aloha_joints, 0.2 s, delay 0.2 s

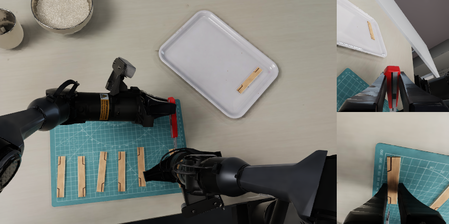R joints 66 91 -24 -25 23 -105, 150 -136 17, 23 1 -97, -10 99 -1, 13. L joints -43 120 -62 67 -62 -83, 264 -124 92, -6 -97 -24, -64 -15 75, 16. Camera -2 -1 850, 31 -15 -94, -16 -98 10
[-0.747, 2.099, -1.089, 1.168, -1.084, -1.456, 0.17, 1.151, 1.582, -0.422, -0.431, 0.396, -1.834, 0.14]

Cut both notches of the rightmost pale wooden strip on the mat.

[-0.751, 2.114, -1.090, 1.171, -1.100, -1.457, 0.00, 1.142, 1.584, -0.420, -0.425, 0.395, -1.840, 0.00]
